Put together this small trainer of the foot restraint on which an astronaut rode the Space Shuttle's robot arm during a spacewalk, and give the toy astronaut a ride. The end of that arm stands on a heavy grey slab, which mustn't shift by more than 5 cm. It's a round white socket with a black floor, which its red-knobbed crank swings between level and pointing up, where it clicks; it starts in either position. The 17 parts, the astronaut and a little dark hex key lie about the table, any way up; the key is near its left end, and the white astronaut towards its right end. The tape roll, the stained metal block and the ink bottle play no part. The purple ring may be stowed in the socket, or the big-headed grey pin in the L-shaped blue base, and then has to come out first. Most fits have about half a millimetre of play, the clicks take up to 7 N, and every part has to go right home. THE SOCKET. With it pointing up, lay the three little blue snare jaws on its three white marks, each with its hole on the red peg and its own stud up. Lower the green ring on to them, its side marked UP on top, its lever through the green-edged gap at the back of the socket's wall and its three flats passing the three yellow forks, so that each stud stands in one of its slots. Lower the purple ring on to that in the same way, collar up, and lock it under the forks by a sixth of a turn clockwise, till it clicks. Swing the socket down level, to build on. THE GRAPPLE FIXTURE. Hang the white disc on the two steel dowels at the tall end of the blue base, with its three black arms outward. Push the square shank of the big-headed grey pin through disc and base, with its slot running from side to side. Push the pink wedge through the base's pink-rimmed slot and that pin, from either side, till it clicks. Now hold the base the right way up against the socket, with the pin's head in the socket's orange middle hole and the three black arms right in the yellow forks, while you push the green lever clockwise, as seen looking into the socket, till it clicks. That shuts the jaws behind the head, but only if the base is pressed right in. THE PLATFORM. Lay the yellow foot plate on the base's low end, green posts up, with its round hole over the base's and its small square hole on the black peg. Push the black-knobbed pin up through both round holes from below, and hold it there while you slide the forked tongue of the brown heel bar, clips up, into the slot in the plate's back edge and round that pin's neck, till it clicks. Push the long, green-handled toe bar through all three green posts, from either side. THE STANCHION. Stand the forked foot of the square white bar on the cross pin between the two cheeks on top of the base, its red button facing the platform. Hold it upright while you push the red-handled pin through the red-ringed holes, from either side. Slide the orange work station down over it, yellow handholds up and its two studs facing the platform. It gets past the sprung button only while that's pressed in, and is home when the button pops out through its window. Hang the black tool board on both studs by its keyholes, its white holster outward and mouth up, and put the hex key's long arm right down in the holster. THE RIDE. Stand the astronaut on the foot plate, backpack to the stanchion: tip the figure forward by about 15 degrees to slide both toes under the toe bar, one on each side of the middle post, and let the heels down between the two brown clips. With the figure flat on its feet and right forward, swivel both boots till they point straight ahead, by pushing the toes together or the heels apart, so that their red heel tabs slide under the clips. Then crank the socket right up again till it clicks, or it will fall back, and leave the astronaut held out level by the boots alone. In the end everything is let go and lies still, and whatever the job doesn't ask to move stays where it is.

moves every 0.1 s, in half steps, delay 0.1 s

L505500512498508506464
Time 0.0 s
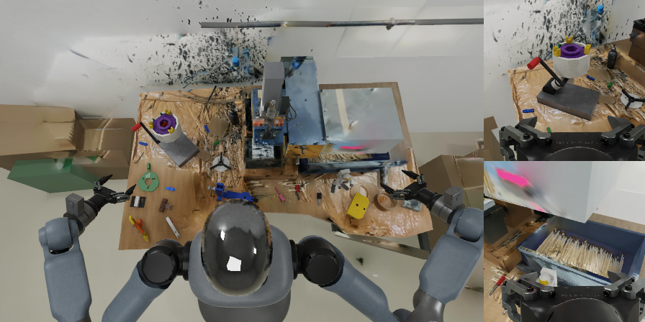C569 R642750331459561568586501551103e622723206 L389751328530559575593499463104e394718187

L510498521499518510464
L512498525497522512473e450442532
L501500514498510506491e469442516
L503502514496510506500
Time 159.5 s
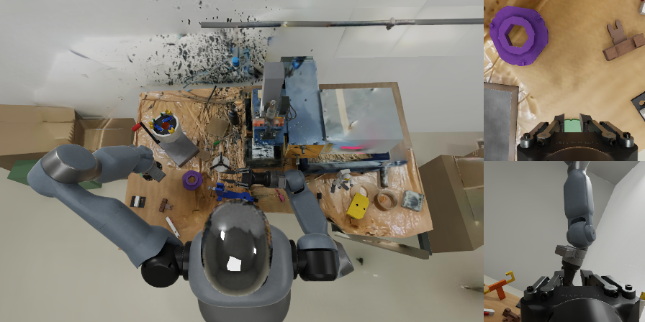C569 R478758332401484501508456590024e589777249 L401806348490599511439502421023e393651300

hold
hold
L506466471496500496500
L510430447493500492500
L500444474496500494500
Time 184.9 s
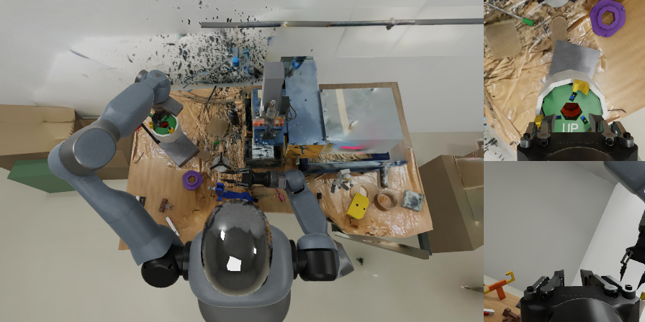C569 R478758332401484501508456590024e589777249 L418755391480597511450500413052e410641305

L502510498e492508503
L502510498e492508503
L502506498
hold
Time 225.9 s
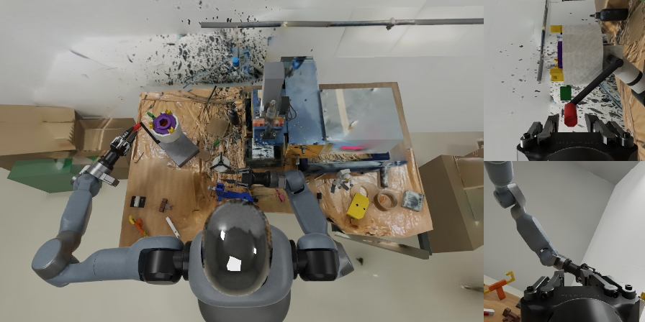C569 R478758332401484501508456590024e589777249 L385763389551501586500600499040e364718247

L505500508
L504500506
L502500504
Le499492508
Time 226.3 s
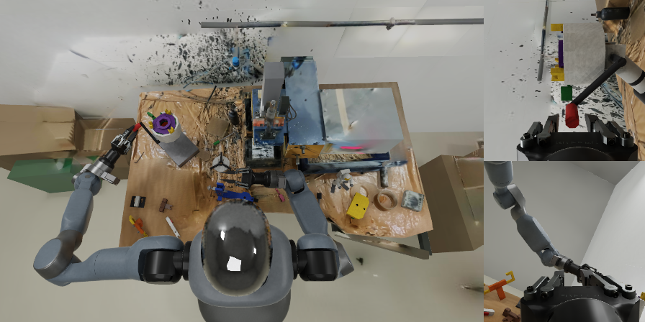C569 R478758332401484501508456590025e589777249 L385762390551501586500600499040e364719247

Le496490506
hold
hold
L500502500500500500467
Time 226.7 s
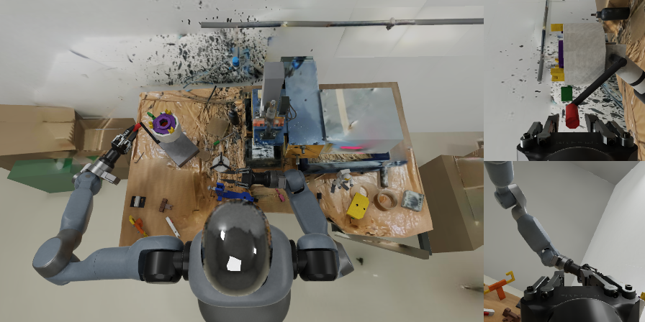C569 R478758332401484501508456590025e589777249 L385762390551501586500600499040e364718248

L500502500500500500467
L500502500500500500476
L500500500500500500487
L500500500500500500487
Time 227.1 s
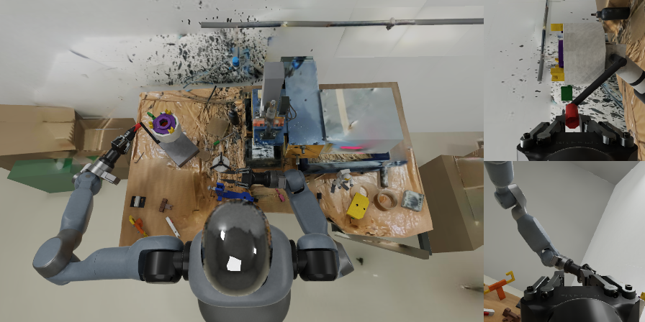C569 R478758332401484501508456590025e589777249 L385763390551500586500600499020e364718248

L500500500500500500487
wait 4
L504496496
L507490491
L515482483
L520478478
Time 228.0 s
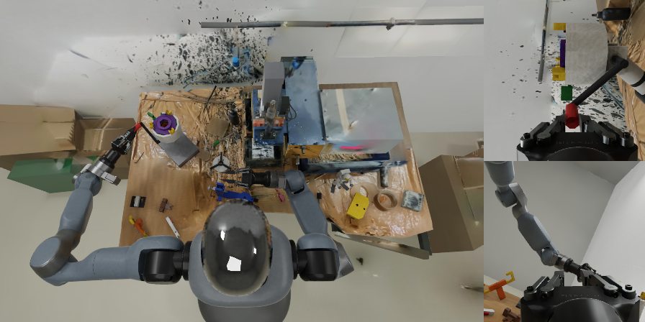C569 R478758332401484501508456590025e589777249 L386761389551501586500600499020e363714248

L522482478
L521486480
L519488481
L519488481
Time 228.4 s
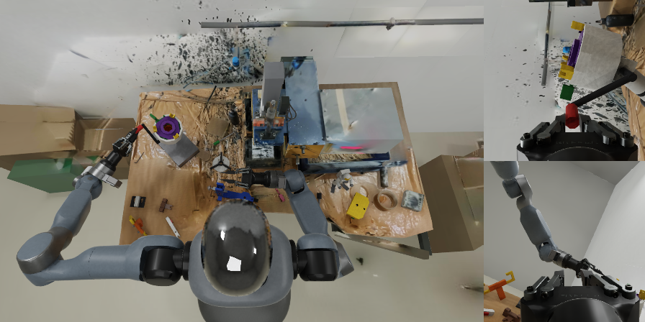C569 R478758332401484501508456590025e589777249 L391757384551501586500600499020e362700250

L521492480
L521492480
L520494478
L522494478
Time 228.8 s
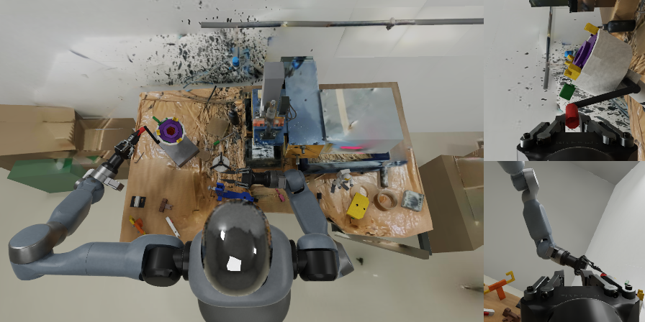C569 R478758332401484501508456590025e589777249 L394755380551501586500600499020e362689254

L519496483
L519498483
L520500478
L522500476
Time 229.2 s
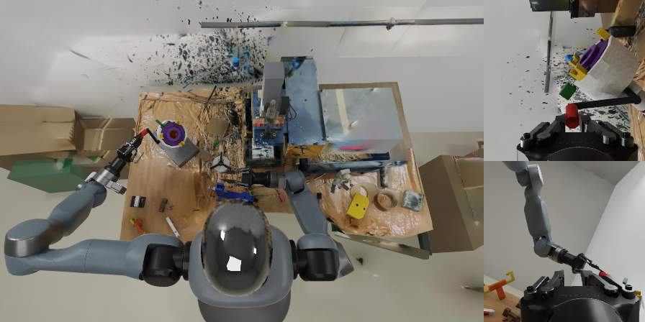C569 R478758332401484501508456590025e589777249 L397755377551501586500600499020e363683257

L522502476
L519502483
L519504483
L521506480
